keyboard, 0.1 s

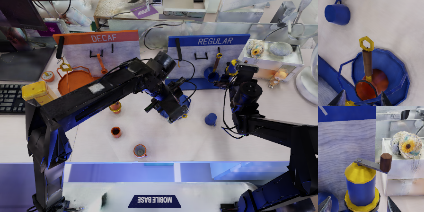R 309 566 462, 17 16 97, 98 0 -18, 54. L 66 587 338, 48 87 10, -75 47 -47, 37. Camera 716, 2 88 48, 100 -2 0

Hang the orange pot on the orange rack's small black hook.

L> d2 f4 w1 x1
